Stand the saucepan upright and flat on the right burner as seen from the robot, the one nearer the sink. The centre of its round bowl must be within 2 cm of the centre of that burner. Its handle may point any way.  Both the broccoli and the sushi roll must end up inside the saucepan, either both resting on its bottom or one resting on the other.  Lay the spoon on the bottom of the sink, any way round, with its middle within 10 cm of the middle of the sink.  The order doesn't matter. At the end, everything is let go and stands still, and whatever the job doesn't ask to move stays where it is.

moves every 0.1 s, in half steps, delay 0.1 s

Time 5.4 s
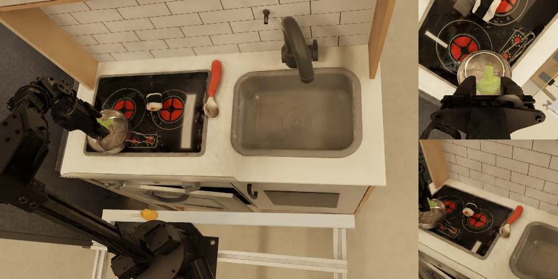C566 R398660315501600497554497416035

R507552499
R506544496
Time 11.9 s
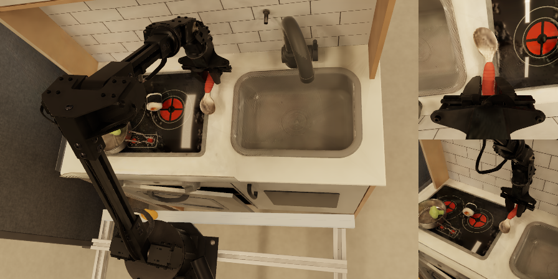C566 R453667338500600500402500520019

R502492501
R503496499
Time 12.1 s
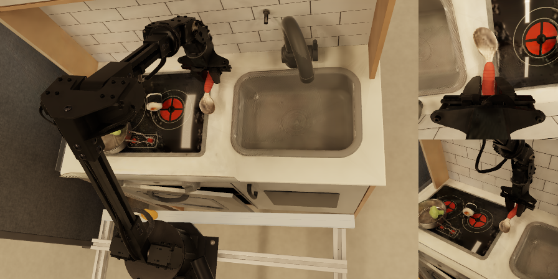C566 R453666338499600500402500520019

hold
hold
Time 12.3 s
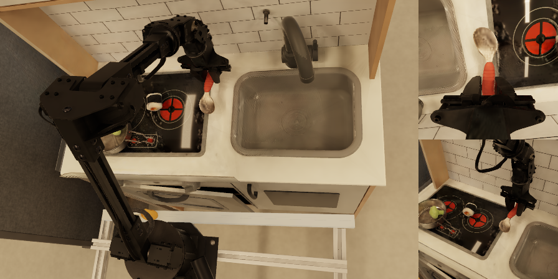C566 R453666338499600500402500520019

hold
R515488485498504499490
R533476471498508499490
R568482460500520500490
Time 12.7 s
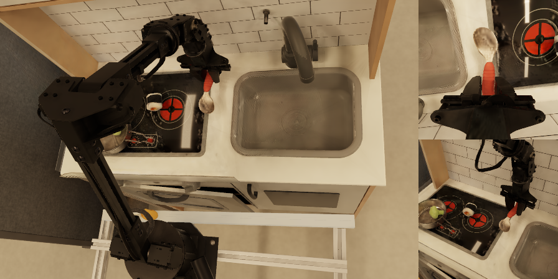C566 R454664338500600500402499520019

R603494450500532500490
R620524437497540503490
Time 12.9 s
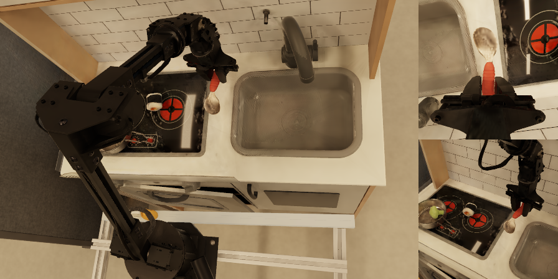C566 R460662334500600501404499527019

R623542430494544504490
R591566444494534504490
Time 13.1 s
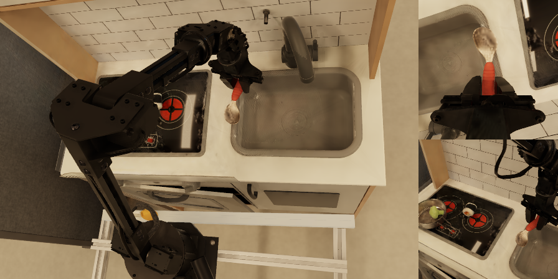C566 R472663329499600499408500539019

R559586461497524503490
R524592480497512501490
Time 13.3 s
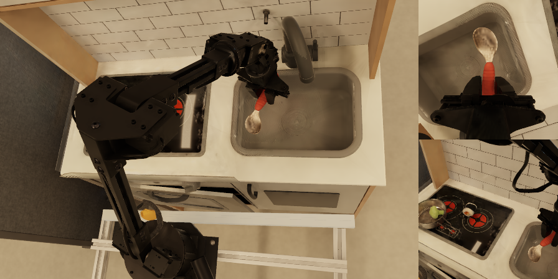C566 R481668324500600499413500549019

R505590493499504502490
R500572500502500501490
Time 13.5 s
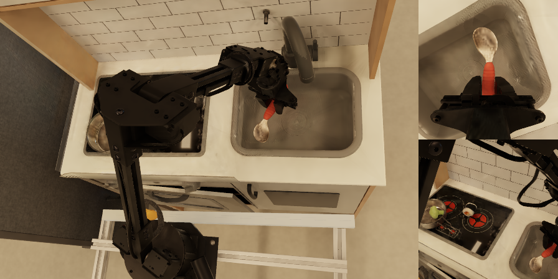C566 R483676323500600499414500551019

R499560502
R499546502
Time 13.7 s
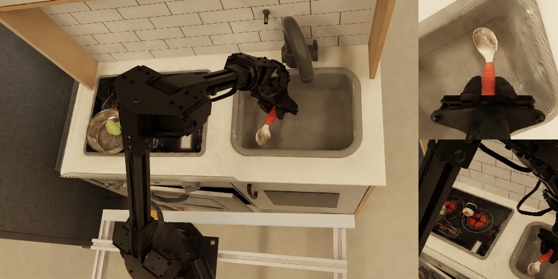C566 R483683323499600499414500551019

R498540499500500500490
R499530502
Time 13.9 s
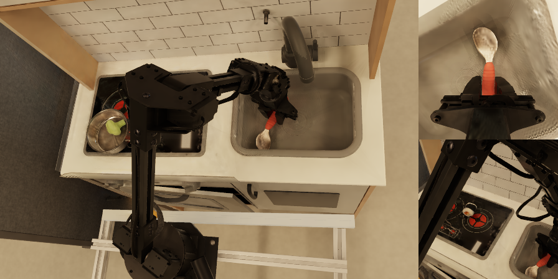C566 R482687322499600498414500551019

R501522503
R501516503503500499515
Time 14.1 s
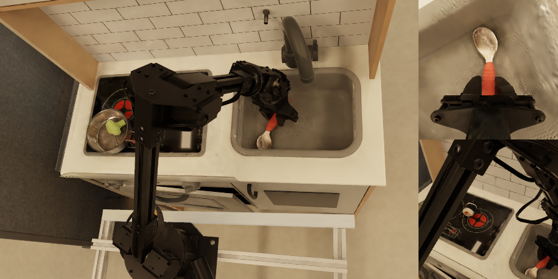C566 R482689322499600498414500551019

R499510502503500499515
R497508501500502500513
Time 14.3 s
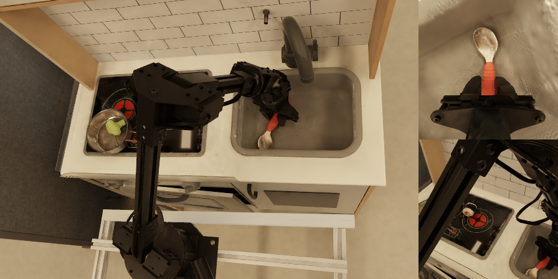C566 R483690322500600499414500551025

R498506499
R498508499
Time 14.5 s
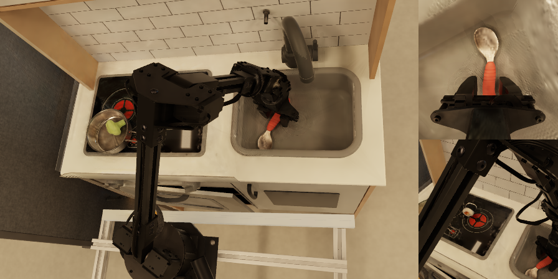C566 R483690323500600500414500551032

R500506500
R498506499
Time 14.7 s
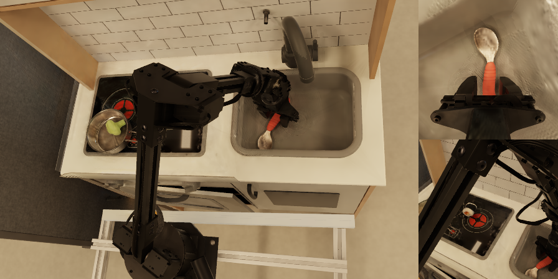C566 R483690322500600499414500551032

hold
R503464503503500499500
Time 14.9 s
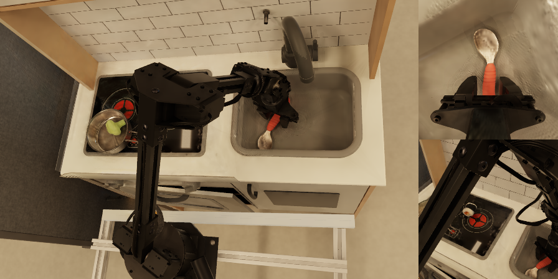C566 R483690322499600499414500551032

R506424507506502496500
R504400502503502497500
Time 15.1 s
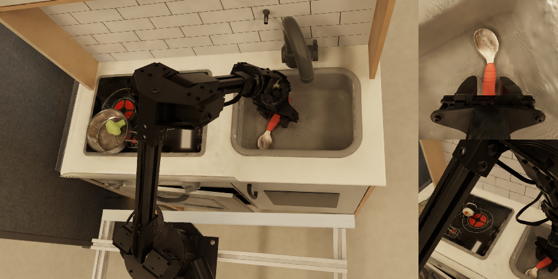C566 R483688323500600500414500551032

R503388499
R483406490499506502518
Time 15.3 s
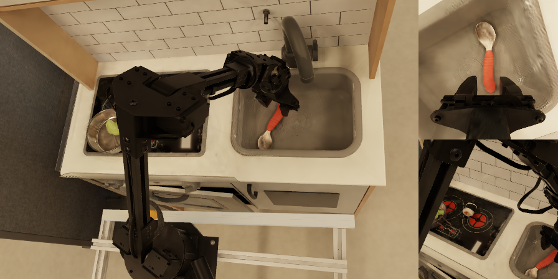C566 R484678325501600503414499552032

R467418490497510501518
R431436498498524499510
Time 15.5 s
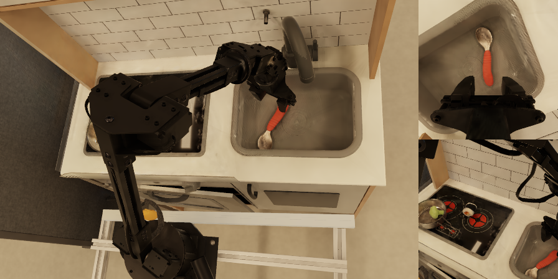C566 R482669324500600502417499556044

R397448509499536497500
R373460516498540499500
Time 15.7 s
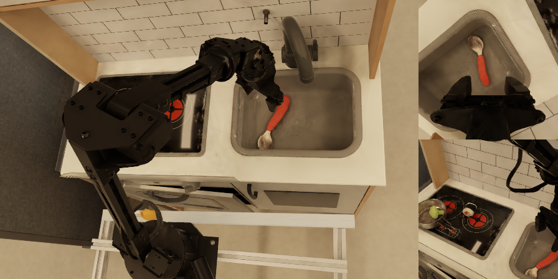C566 R475664324500600502426499567049

R367468518498546499500
R366474517498548499500
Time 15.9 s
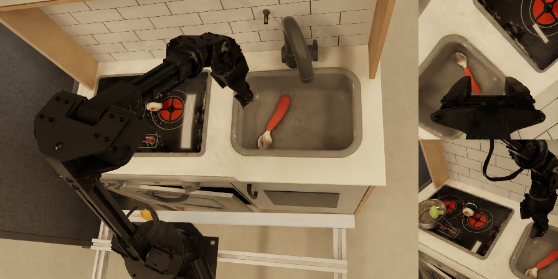C566 R463660326500600502441499580049

R364480516498548499500
R362488515499546497500
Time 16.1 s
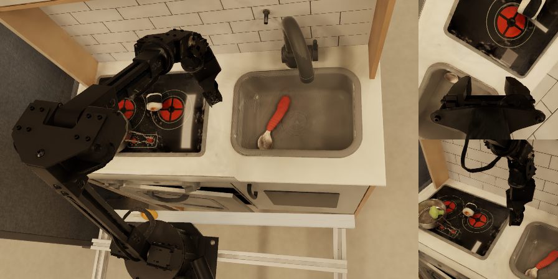C566 R451658329500600501460499591049

R361496513497542497500
R379508507498530499500
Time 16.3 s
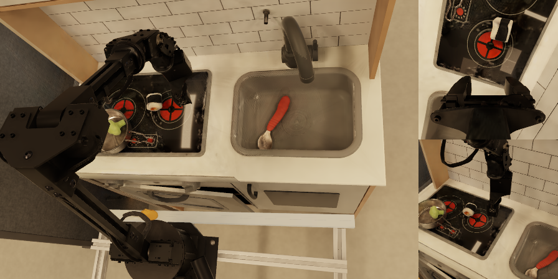C566 R438658329500600500480500598049

R398518503499520497500
R438530497499514497500
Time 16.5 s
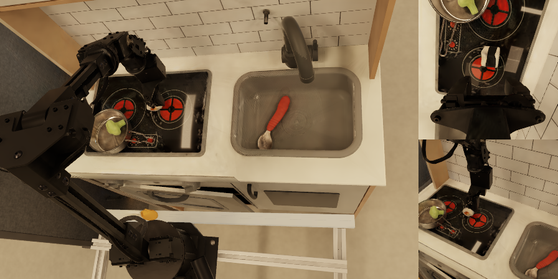C566 R427658330500600499491501600049

R467532496498506499500
R487520494
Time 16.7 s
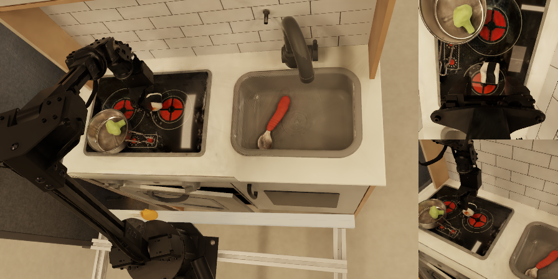C566 R421661330500600498495502600049

R497508497
hold
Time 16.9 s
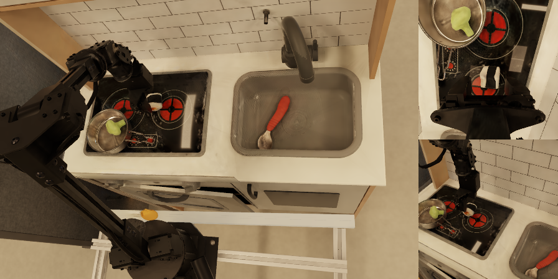C566 R420662330501600498496502600049

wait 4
R503516497
R504532495498498499500
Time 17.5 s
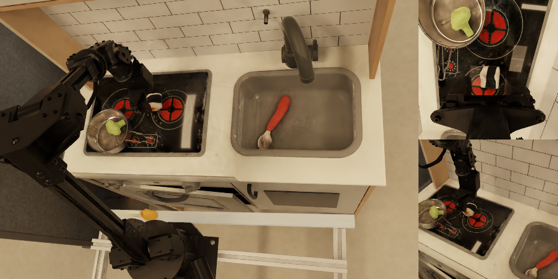C566 R420662330500600498496502600049

R505536498
R504534500
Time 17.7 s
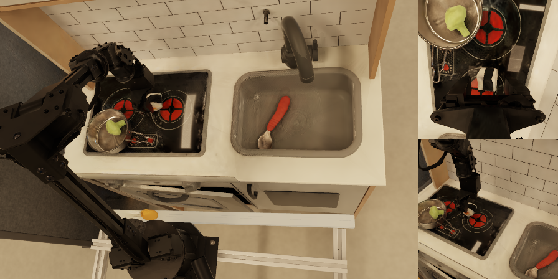C566 R420665331500600499496501600049

R503528499
R501524498
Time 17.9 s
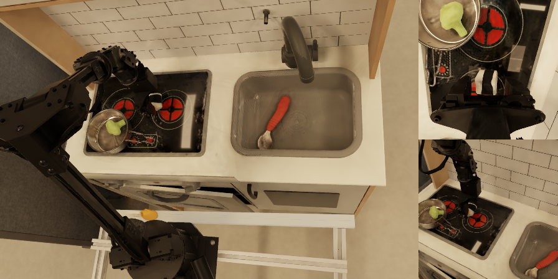C566 R420668331501600499496501600049

R501518498500498500500
R501512498
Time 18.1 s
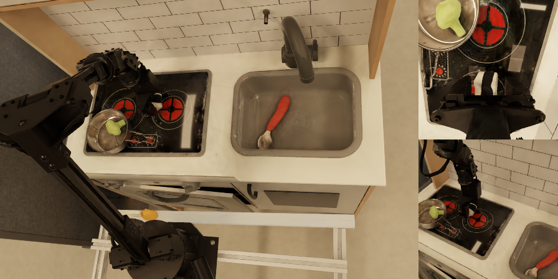C566 R420670331501600499496501600049

R501506498500500500460
R502504496500500500460
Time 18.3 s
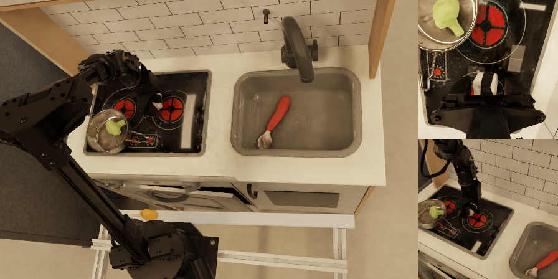C566 R420671331501600499496501600043

R501502498500498500463
R502502496500498500470
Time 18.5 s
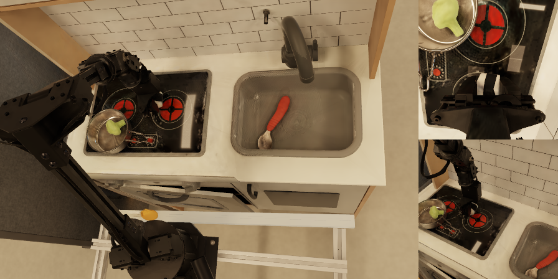C566 R420671331501600500496500600031

R502502496500498500470
R501502498500500500470
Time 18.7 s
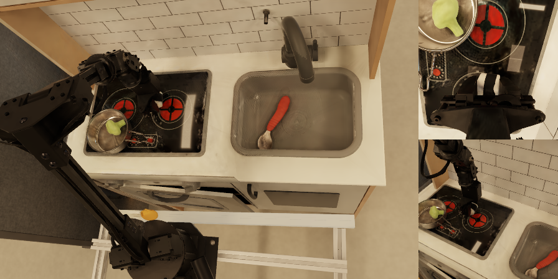C566 R420671331501600500496500600030

R500478504502500501490
R500452511506500501490
R499446506504500500490
R500446500500502500490
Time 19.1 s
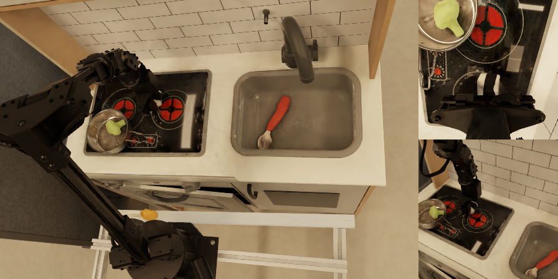C566 R420668331501600501496499600030

R500466500
R500482504
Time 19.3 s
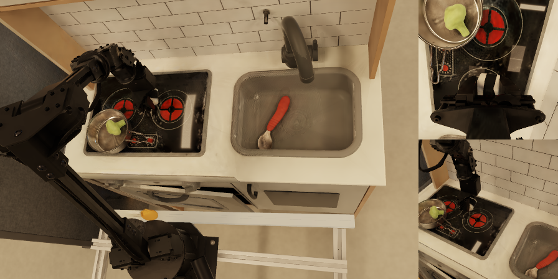C566 R420665330501600499496501600030

R498490504
R501490503
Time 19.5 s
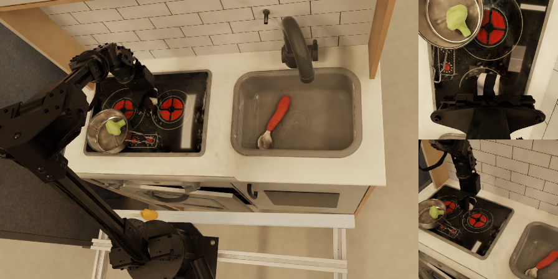C566 R420664330501600499496501600030

R500490504
R499492502
hold
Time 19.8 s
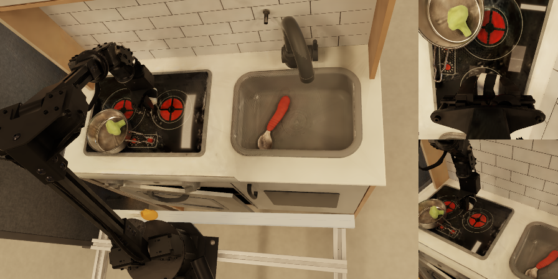C566 R420664330501600499496501600030

hold
hold
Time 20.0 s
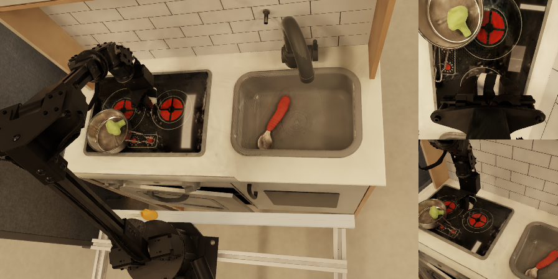C566 R420664330500600499496501600030

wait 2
R486482487500486500490
R472466474500474500490
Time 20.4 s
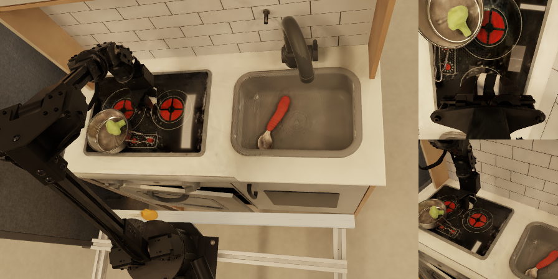C566 R420663330501600499496501600030

R438462457502450501490
R407472443500430500490
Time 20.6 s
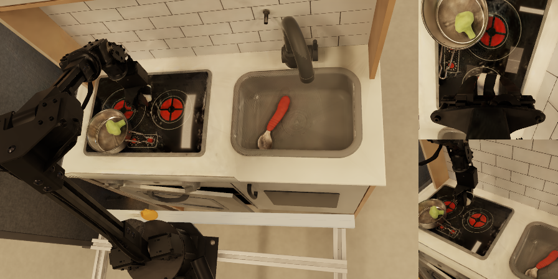C566 R418658329500600501487499599030

R392492428495418498490
R392504424495414498490
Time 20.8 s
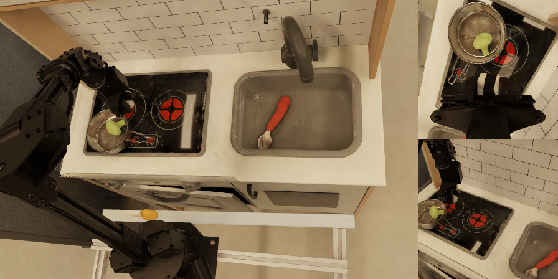C566 R408656323500600501463499593030

R415530436495432498490
R435550454496450498490
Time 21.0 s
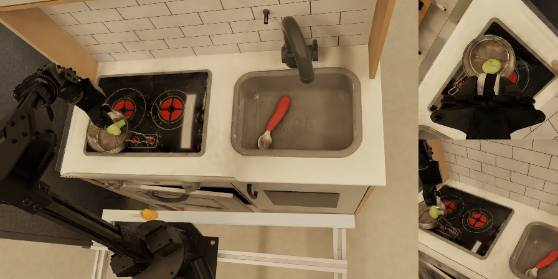C566 R399656317501600499439501580030

R467556476498472499490
R489558486498488499490
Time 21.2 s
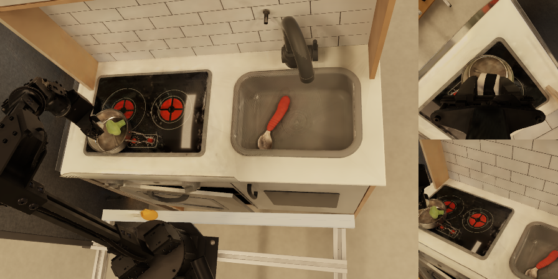C566 R393660313501600500429501570030

R499548493
R502540496
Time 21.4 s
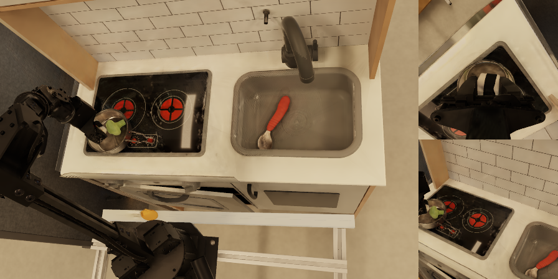C566 R392664313501600500427501568030

R500532496497500501490
R500526496
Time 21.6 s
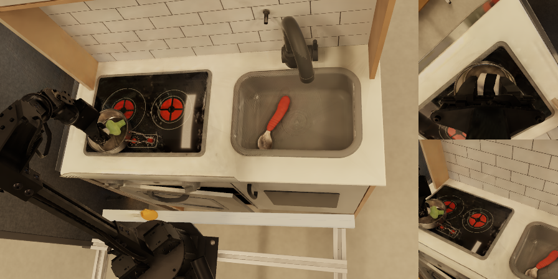C566 R392667313501600500427501568030

R502518495498500499514
R501512494498500499508
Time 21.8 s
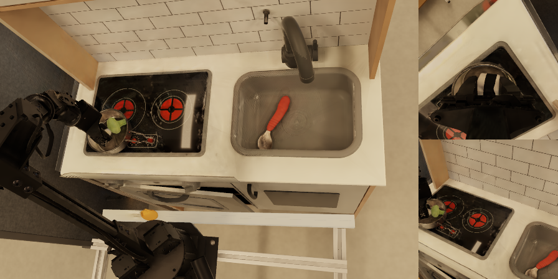C566 R392668313501600501427500568030

R500508496500500500506
R500508496
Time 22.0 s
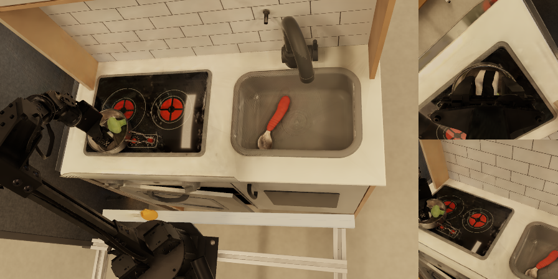C566 R392669313501600501426500568038

R500508496
R500508496
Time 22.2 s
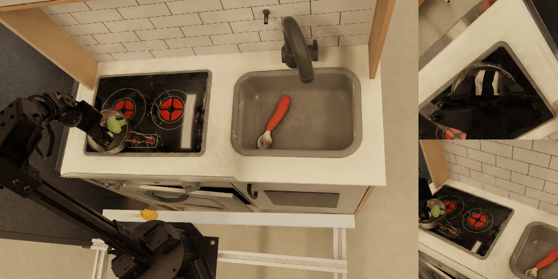C566 R392669313501600501426500568038

R502508495
R502504496
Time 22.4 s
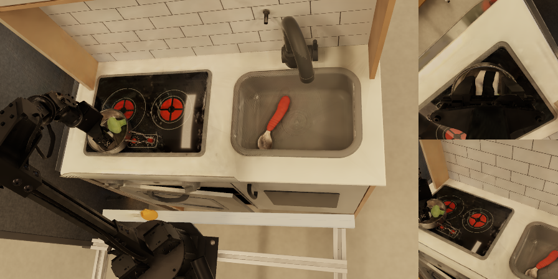C566 R393669313501600501426500568038

hold
hold
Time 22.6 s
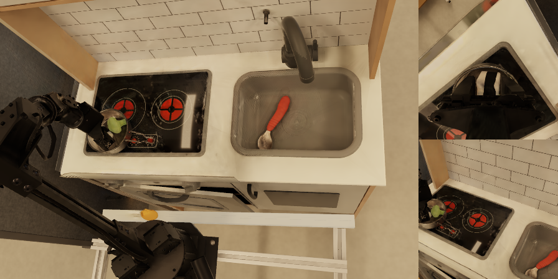C566 R393670313501600501426500568038

hold
R492470508503500503500
R486436518507500505500
R484434530505502504483
R482438540505504502483
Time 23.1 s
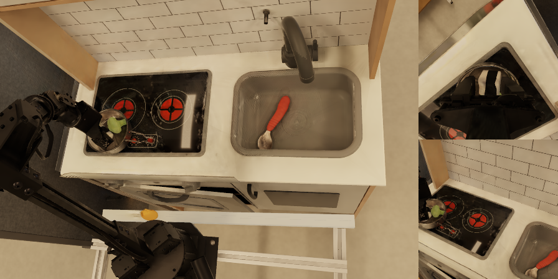C566 R392666313501600500426501568034

R484472546498504499490
R487494549495502498500
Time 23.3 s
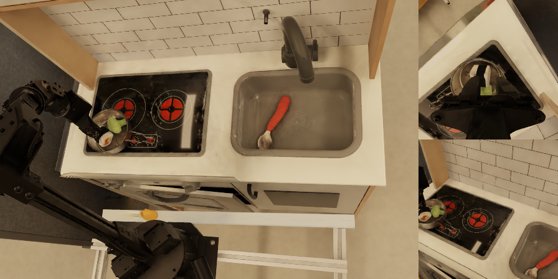C566 R390661317500600501427499568022

R488510541498502499500
R498524530500504500500
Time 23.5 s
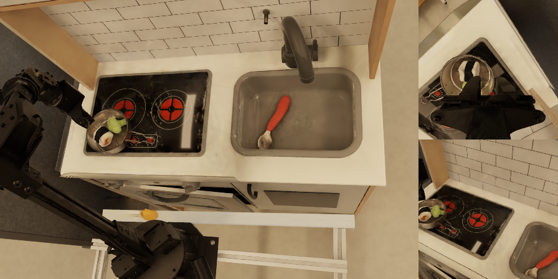C566 R387660321500600500427500568022

R501512518
R502502510
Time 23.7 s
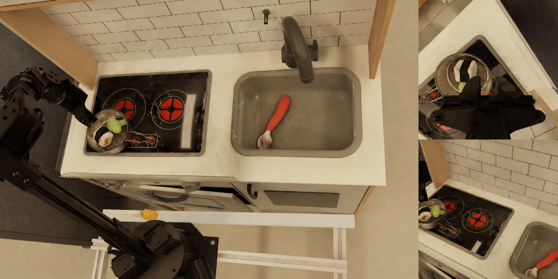C566 R387662322501600499427502568022

R503496508
R504496506
